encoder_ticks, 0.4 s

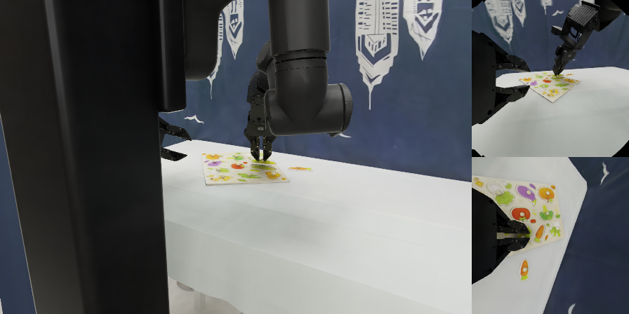R joints 0 -7 29 -122 -37 80 -34, 366 2 40, 49 24 -84, 44 -90 0, 12. L joints 62 33 -35 -127 -89 37 15, 161 129 94, 90 -17 -39, -38 7 -92, 39. Camera -516 -463 321, 81 52 -28, 54 -84 1
2045,1966,2376,655,1630,2953,1656,12,2750,2421,1648,601,1035,2474,2220,39

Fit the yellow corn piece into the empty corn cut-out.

2045,1956,2387,672,1638,2929,1669,0,2750,2421,1648,601,1035,2474,2220,40
